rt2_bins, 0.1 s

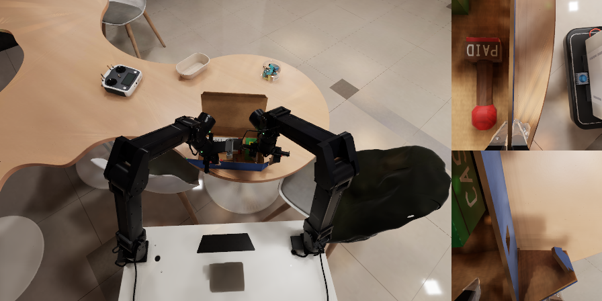R 297 -159 66, -10 2 -99, -28 -96 1, 46. L 308 17 57, -7 -43 -90, -99 12 2, 3. Camera -145 12 875, 53 -3 -85, -5 -100 1

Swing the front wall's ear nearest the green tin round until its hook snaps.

0 129 128 128 128 129 135 155 128 128 128 128 128 128 255
